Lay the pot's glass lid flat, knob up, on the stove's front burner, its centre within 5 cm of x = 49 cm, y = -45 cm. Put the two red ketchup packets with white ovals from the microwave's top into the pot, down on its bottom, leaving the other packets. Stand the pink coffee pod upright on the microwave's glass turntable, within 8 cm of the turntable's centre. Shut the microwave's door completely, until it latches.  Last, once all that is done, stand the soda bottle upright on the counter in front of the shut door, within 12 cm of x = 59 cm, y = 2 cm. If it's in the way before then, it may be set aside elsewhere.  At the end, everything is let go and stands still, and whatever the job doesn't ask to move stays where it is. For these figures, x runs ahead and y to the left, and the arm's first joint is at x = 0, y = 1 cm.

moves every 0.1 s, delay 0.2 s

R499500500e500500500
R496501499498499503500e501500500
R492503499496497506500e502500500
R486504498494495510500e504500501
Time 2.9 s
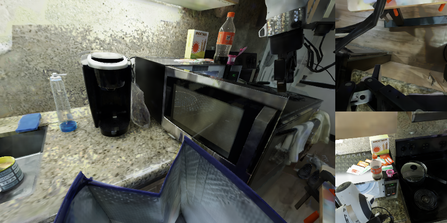C525 R598527363536593491429521432088e661442291

R481505498492493515500e505500501
R476504498491492519500e507500501
R471502499490490523500e509500501
R468499500491489526500e511500501
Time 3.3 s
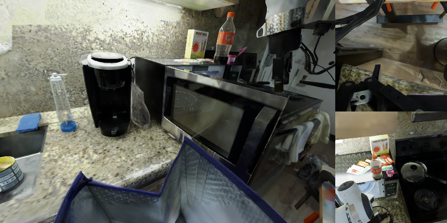C525 R593529363525596487432508427088e662442291

R465495502492488530500e514501500
R463491505494488533500e516501499
R462486510496488535500e517501499
R463481515499489537500e518501499
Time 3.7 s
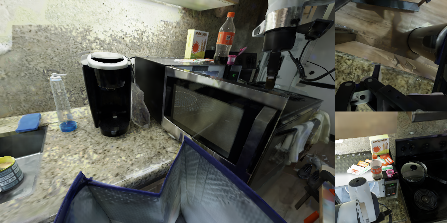C525 R582529365500598480441484421088e664442292

R465476521502490538500e518501499
R469471528505492539500e519502500
R475468535509494539500e520502500
R481465542512496538500e521502500
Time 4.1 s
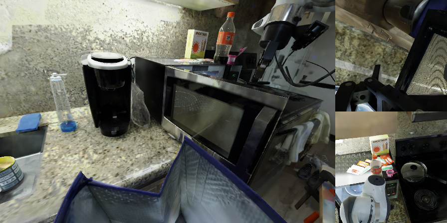C525 R570523371466592479459465415088e667442293

R489465547515499536500e521503500
R498465551517502533500e521503501
R507467555519505531500e521503501
R517470557520508528500e521504501
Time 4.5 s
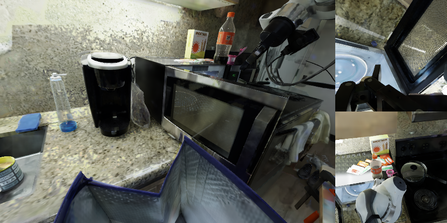C525 R566513387435575490474465410088e672443294

R526474558521510524500e521504501
R534480557520513520500e521504501
R539486554520514516500e521504501
R544492550518515513500e520505502
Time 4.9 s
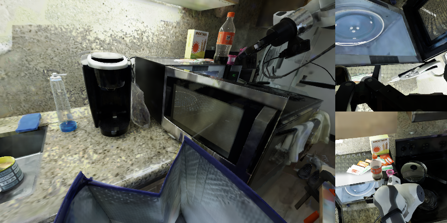C525 R572505406418556511471477407088e676443294

R547498545517516509500e519505502
R548502540515516506500e518505502
R548506534513515504500e517505501
R545509527511513502500e516505502
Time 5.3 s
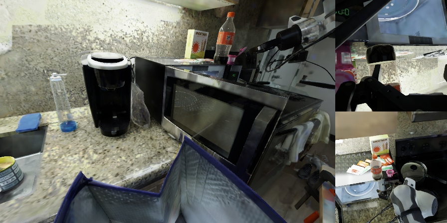C525 R587504422417543535457489410088e680444295

R542511522509512501500e515504502
R537511517507511500500e514504501
R530510512505509500500e513504501
R522508508504507499500e511503501
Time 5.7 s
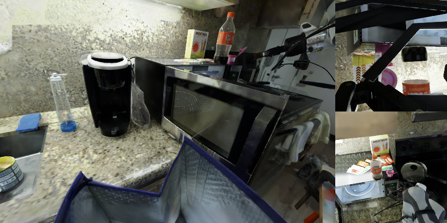C525 R600508430422539550445496417088e683445296

R514504505503504500500e509503501
R507501502503502500500e508502501
R504499500
R502499500
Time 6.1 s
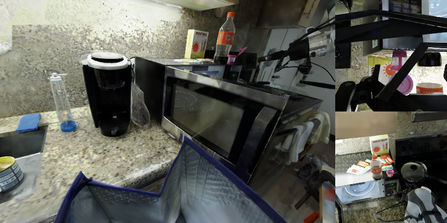C525 R606510433426538555440499420088e684445296

R501498499
R501498500
R501498499
R501498499
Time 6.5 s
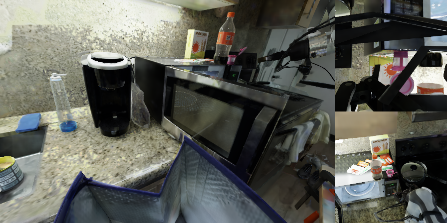C525 R606510433426538555440500420088e685446296

hold
hold
hold
hold
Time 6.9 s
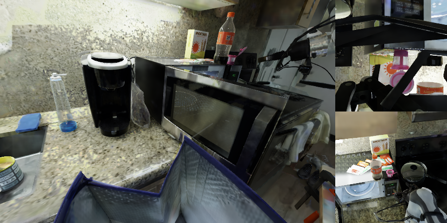C525 R606510432426537556440500420088e686446296

hold
hold
hold
R493502507499500500474
R485504514499500500474
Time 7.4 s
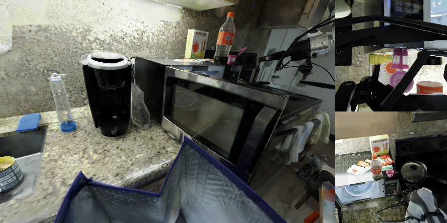C525 R606510432426537556440500420088e686446296

R475506523500500499477
R467508533500500499488
R464509538
R462508541
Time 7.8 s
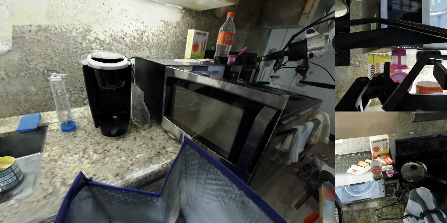C525 R602510434425536556440499420061e682445299

R462507542
R463506541
R464505540
R469505535
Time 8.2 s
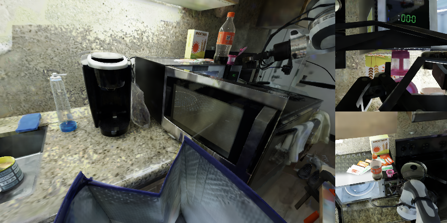C525 R593512441425536556440498420062e672444306

R474505530
R483504523
R490503517
R495501512
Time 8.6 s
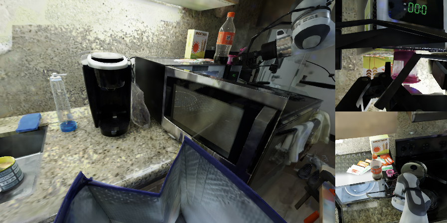C525 R584513449426537556440501420062e660444312

R497500509
R497500508498500501460
R497501506498500501460
R498503505499500500460
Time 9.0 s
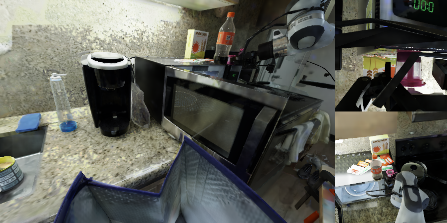C525 R583513450426537556440501420060e657444313

R498503503499499499460
R500503501500500499460
R501503500500500499460
R502503499500500499460
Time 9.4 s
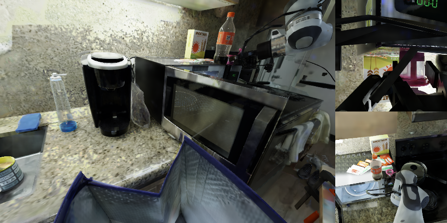C525 R582512452426537556440500420043e655444314

R502503498
R502503498
R502503498
R502503498
R506494495
R510486492
R514484489
R514483486
R512483484
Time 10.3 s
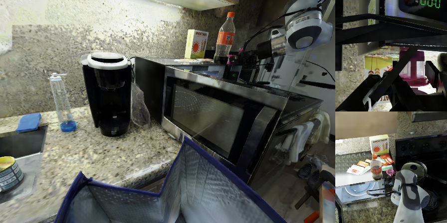C525 R584512452427539556440501420043e656444313

R510484483
R508485484
R507485484
R507486485
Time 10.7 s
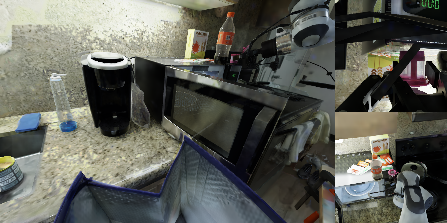C525 R588510450427539556440501420043e660444312

R506486486
R504488488
R501489490
R500490491
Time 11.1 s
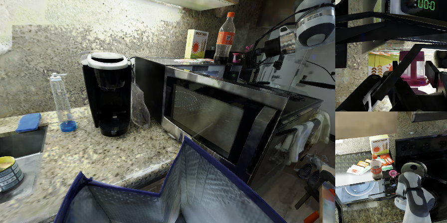C525 R590509449427539556440501420043e663443310

R499490492
R499490493
R500491494
R501493495
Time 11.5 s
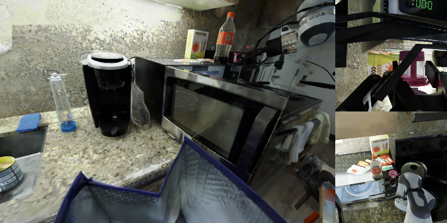C525 R590508448426538556440501420043e665443309

R501497497
hold
hold
R499502501
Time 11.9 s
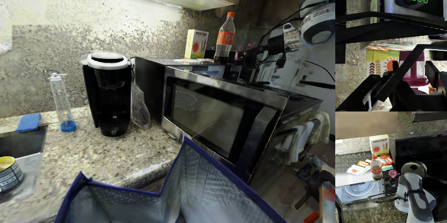C525 R590506446426537556440500420043e667443308

R499502502
R499501502
R499501502
R499501502
R499501502
R500501502
R500501502
R506503495
R512504488
R521506476
R527506465
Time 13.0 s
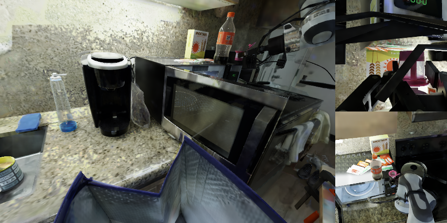C525 R591508446427538556439501420043e669443307

R531504457
R524510452501498503490
R515516449501497503490
R507516456502497502490
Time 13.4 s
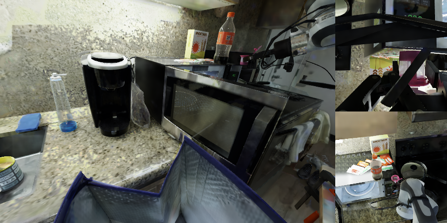C525 R598512439428540557438500422043e675444304

R494522462
R485526469501499501490
R479532472
R482526480
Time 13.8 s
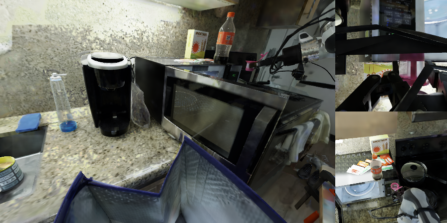C525 R599518428427540556439500420043e682445300

R480528483
R478530484500501499490
R473535483
R477529486
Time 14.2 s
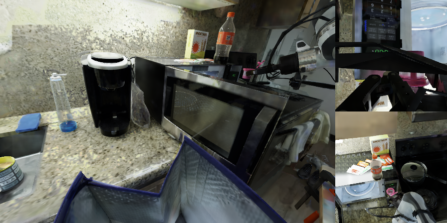C525 R594527423427540556439499421043e679444301

R474529486
R472529487501500500490
R468531485
R475524489
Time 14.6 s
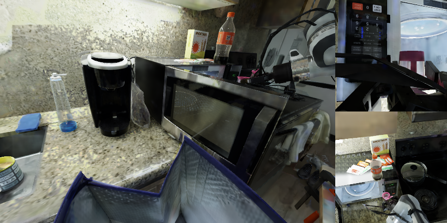C525 R588535418428542555439499421043e674443303

R472523489
R469522490502501500490
R463523487
R470517491
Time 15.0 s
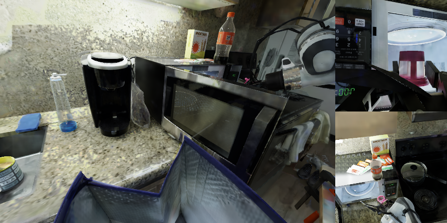C525 R580543414429543555439499421043e666443305

R467515493
R464512495
R457512494503502501490
R464509496
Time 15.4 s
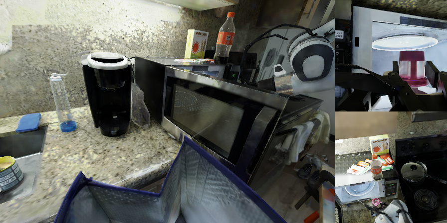C525 R571550409429544555438498421043e658443308

R461510498
R459509502
R455509503503502500490
R450510508503501500490
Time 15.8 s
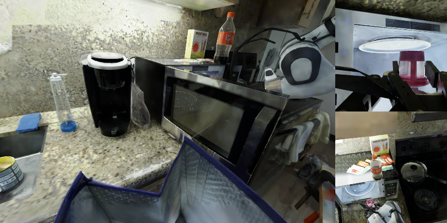C525 R560553405429544555438498421043e650444310

R448511513503501500490
R453510519503502500490
R455509528503502500490
R456508533503502500490
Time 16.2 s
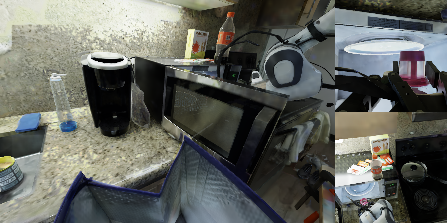C525 R547557405429544555439498421043e640447312

R456506537502502501490
R456506539e444528505
R457506541e443531503
R458506543
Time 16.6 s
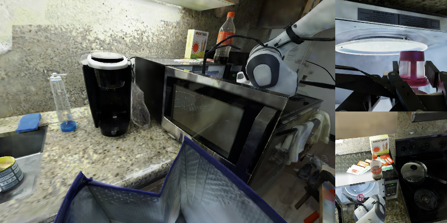C525 R536559413429543556438499422043e627452315

R466503534
R470505533
R475506531e463528501
R478505530e467527500
